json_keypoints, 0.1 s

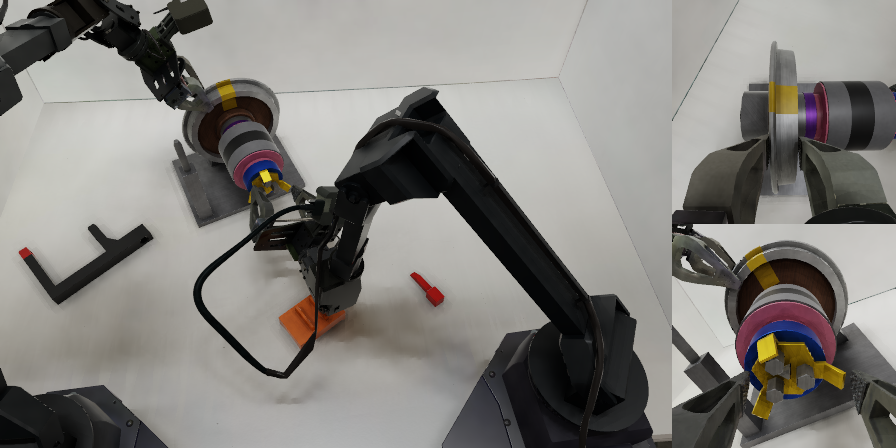R 367 27 104, 95 31 1, 27 -82 -51, 67. L 516 125 181, 14 -47 -87, -95 -30 1, 23. Camera -119 -3 715, 56 -8 -83, -15 -99 -1
{"right": {"points": [253.1, -11.0, 103.7, 355.1, 62.3, 126.6, 378.9, -8.6, 82.4]}, "left": {"points": [499.1, 181.2, 286.1, 495.1, 118.5, 181.6, 536.3, 131.4, 181.3]}}

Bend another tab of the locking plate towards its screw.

{"right": {"points": [253.0, -11.8, 103.6, 358.5, 51.4, 119.7, 375.5, 0.0, 87.6]}, "left": {"points": [498.8, 181.2, 286.2, 505.7, 121.9, 181.6, 525.3, 128.0, 181.4]}}
